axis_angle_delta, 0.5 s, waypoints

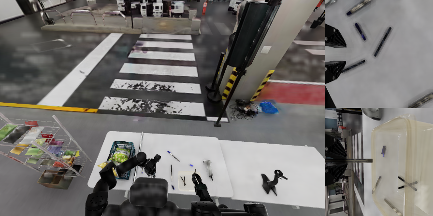R 344 -316 172, 87 16 -46, -15 99 7, 8. L 353 56 74, 0 0 -100, -50 -86 0, 26. Camera -56 -59 1377, 70 3 -72, 5 -100 1

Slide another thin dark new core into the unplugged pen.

right position: 0.0 0.0 0.0; gripper: 0.0
left position: -2.1 -2.3 -1.0; rotation: -0.01 -0.01 1.00 21.7; gripper: 2.6
